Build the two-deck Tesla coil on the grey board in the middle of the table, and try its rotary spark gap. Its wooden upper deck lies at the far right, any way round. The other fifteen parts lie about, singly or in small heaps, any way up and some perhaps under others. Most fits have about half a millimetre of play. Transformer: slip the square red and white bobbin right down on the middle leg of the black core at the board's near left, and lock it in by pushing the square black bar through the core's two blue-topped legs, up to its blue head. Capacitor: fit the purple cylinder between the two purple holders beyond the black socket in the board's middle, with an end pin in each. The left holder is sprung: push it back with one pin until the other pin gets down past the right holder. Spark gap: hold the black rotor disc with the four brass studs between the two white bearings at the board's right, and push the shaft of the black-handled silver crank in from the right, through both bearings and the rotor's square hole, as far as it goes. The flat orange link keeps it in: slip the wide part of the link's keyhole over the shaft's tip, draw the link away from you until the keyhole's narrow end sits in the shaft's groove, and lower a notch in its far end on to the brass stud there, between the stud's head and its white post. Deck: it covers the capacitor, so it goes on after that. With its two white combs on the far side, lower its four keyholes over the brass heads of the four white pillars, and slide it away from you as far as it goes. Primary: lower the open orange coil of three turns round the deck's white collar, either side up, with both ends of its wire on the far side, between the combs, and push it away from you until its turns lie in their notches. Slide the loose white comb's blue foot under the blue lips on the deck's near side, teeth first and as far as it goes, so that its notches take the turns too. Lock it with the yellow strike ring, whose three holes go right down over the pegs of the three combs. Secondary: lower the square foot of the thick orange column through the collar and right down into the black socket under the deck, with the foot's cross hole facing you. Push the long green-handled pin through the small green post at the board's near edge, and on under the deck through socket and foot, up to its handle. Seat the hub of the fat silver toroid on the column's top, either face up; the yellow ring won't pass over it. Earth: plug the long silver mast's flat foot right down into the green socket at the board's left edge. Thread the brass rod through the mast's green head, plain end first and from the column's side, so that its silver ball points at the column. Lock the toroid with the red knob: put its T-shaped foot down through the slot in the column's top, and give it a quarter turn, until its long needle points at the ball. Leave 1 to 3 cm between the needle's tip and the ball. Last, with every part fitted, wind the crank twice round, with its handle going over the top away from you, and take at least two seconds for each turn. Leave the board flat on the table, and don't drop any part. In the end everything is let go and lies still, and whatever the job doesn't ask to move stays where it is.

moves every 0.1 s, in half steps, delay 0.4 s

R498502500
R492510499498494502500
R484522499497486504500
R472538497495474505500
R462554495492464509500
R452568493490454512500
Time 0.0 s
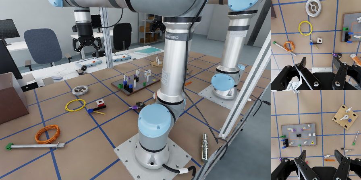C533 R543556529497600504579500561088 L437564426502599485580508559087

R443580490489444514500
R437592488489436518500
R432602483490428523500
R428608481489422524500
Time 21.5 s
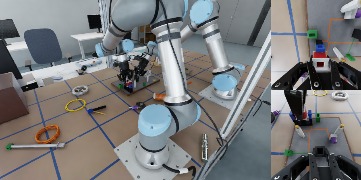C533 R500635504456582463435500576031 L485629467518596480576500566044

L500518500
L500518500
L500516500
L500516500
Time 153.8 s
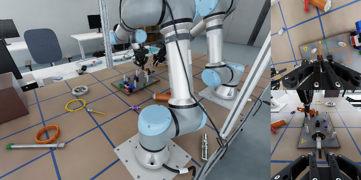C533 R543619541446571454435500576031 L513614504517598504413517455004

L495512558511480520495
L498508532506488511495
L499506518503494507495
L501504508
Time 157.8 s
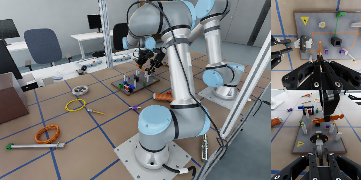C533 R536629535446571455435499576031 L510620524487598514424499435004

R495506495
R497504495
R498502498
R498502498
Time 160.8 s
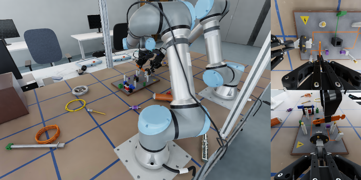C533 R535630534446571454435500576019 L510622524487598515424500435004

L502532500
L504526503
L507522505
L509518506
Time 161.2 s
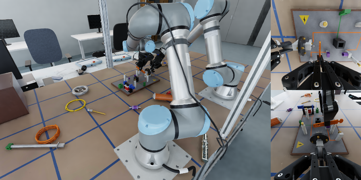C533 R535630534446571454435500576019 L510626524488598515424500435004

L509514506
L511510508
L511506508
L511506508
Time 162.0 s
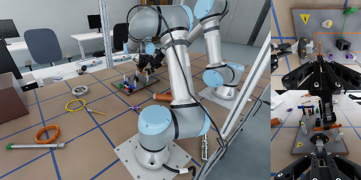C533 R535630534446571454435500576019 L512629526488598515424501435004

L506504503
L508504503
L508504503
L508502503
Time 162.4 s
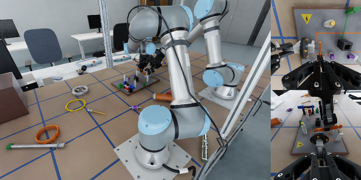C533 R535630534446571454435500576019 L512629527488598515424501435004

L508502503
L507502505
L507502505
L507502505
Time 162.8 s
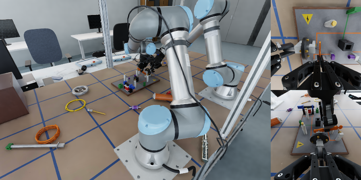C533 R535630534446571454435500576019 L513630527488598515424500435004

L507500505
L507500505
L507500505
L507500505
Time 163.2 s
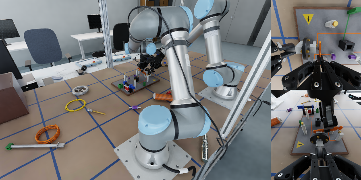C533 R535630534446571454435500576019 L514630527488598515424500435004

L505500505
L504500503
hold
hold
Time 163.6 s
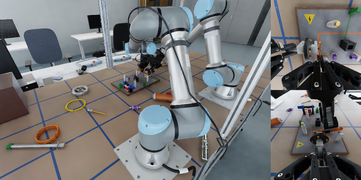C533 R535630534446571454435500576019 L515630528488598515424500435004

hold
hold
hold
L498502502
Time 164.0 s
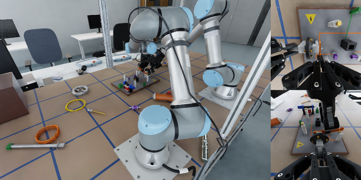C533 R535630534446571454435500576019 L515630528488598515424500435004

L497502504
L495500505
L495498507
L493498507
L493498507
L493498507
L493498507
L493498507
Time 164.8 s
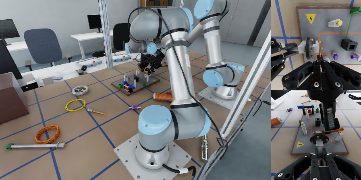C533 R535630534446571454435500576019 L515630529488598515424500435004

L493498507
L493498507
L493500505495500495495
L495502503491500492495
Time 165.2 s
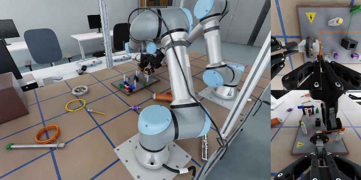C533 R535630534446571454435500576019 L514630530488598515424500435004

L496502501491500492495
L498504502490500490495
L498504502490500490495
L498504502491500492495
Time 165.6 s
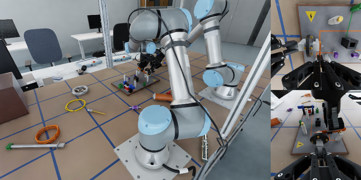C533 R535630534446571454435500576019 L514630530489598514424500435004

L498502502495500495495
hold
hold
hold
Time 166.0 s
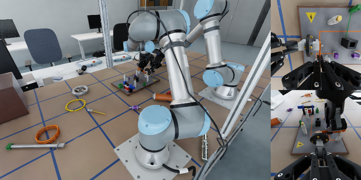C533 R535630534446571454435500576019 L514630530492599509424500435004

hold
hold
hold
hold
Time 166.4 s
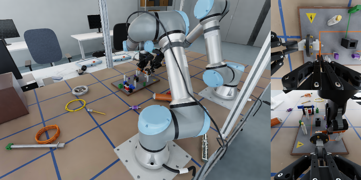C533 R535630534446571454435500576019 L514630531494599508424500435004

hold
L500502500496500497495
L500502500495500495495
L500504498493500495495
L500504498491500492495
L500506498491500492495
L500506500491500492495
L500506500491500492495
L500506500491500492495
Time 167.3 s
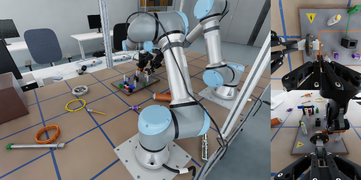C533 R535630534446571454435500576019 L513631531496600506424500435004

L500504500493500495495
L500502500494500497495
hold
hold
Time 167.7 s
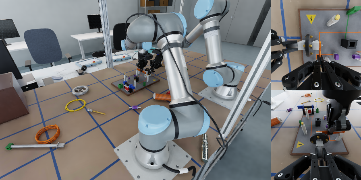C533 R535630534446571454435500576019 L513631531499600502424501435004

hold
hold
hold
hold
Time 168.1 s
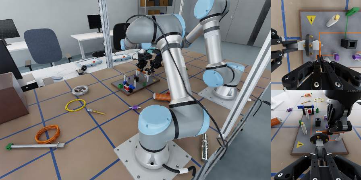C533 R535630534446571454435500576019 L513631530500600500424500435004

R500500500500500500516 L500500500500500500514
R500500500500500500516 L500500500500500500513
R500500500500500500516 L500500500500500500513
R500500500500500500516 L500500500500500500513
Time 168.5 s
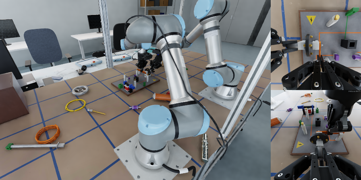C533 R535630534446571454435500576019 L513631530500600500424500435004

R500500500500500500509 L500500500500500500507
hold
hold
hold
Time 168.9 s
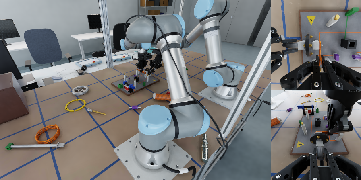C533 R535630534446571454435500576035 L513631531500600500424500435018

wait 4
R507492505 L500488500
R512482510 L500476500
R519474518 L500464500
R517476517 L500466500
R519472520 L500460500
R521470520 L500458500
R522468522 L500454500
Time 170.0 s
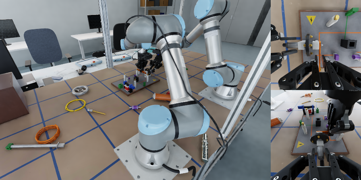C533 R536629534446571454435500576035 L513631530500600499424500435017

R524464525 L500450500
R522468522 L500452500
R517476517 L500464500
R510482512 L500474500
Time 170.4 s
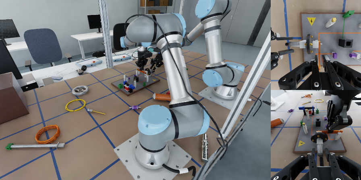C533 R538626536446571454435500576035 L513626530500600499424500435017

R507490507 L500484500
R503492505 L500490500
R501496504 L500492500
R501496504 L500494500
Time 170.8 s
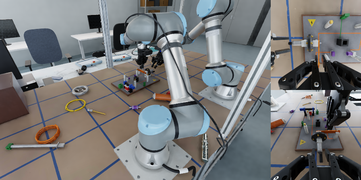C533 R540623539446571454435500576035 L513622531500600499424500435017

R502498502 L500496500
R500498502
hold
hold
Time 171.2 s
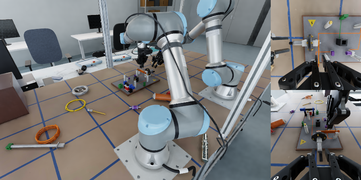C533 R541622539446571454435500576035 L513621531500600499424500435017

hold
R505500517501502496500
R517496562504512487500
R539490631507526473500
R570482706512542457500
R603468771518560444500
R591472726515550454500
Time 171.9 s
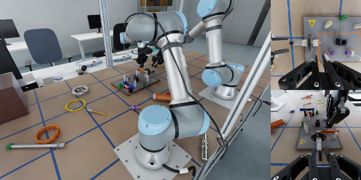C533 R541622541447572455436500576035 L513620531500600500424500435017

R614458753519562451500
R587468683513546464500
R610454709517556460500
R626442720519562461500
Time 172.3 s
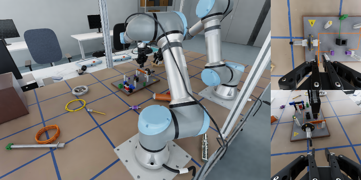C533 R549619566454583469451505587035 L513620531500600500424500435017

R604452676516552468500
R608450668516552470500
R586458628512542478500
R563472589509530485500
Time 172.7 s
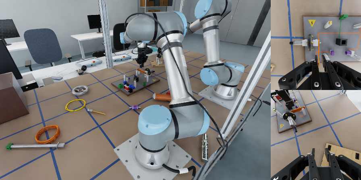C533 R561614591463592484472505596035 L513620531500600500424500435017

R541484554506518491500
R521494528503510494500
R512500514
R505502507
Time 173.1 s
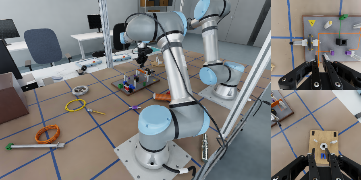C533 R573607610472596497492501600035 L513620531500600500424500435017

R501504504
R502504502
hold
hold
